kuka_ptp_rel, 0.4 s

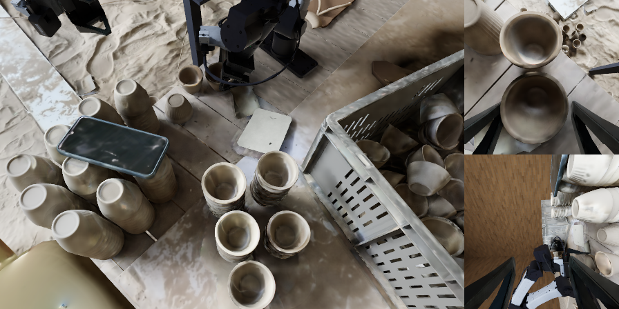R joints 13 111 64 47 -80 91, 383 47 207, -5 100 0, -3 0 -100, 68. L joints 13 59 28 -43 22 49, 197 190 33, 34 -31 -89, -64 -77 2, 82. Camera 513 572 574, -30 -33 -89, -75 67 0

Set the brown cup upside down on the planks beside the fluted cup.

L: PTP_REL {A1 0.02, A2 -0.20, A3 0.02, A4 -0.23, A5 0.02, A6 0.04}
L: GRIP(82.0)
